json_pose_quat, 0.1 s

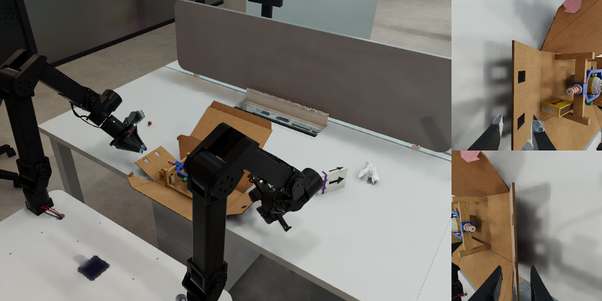R 313 -244 72, 32 68 -66, -3 -69 -73, 25. L 328 210 61, 33 -67 -67, -1 -71 71, 26. Camera -411 -663 833, 67 48 -57, 58 -81 0
{"right": {"position": [0.313, -0.244, 0.072], "rotation": [0.388, -0.908, 0.078, -0.141], "gripper": 0.025}, "left": {"position": [0.328, 0.210, 0.061], "rotation": [0.377, 0.911, 0.059, 0.157], "gripper": 0.026}}

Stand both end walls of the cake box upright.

{"right": {"position": [0.320, -0.245, 0.072], "rotation": [0.432, -0.883, 0.083, -0.162]}, "left": {"rotation": [0.378, 0.911, 0.058, 0.158]}}
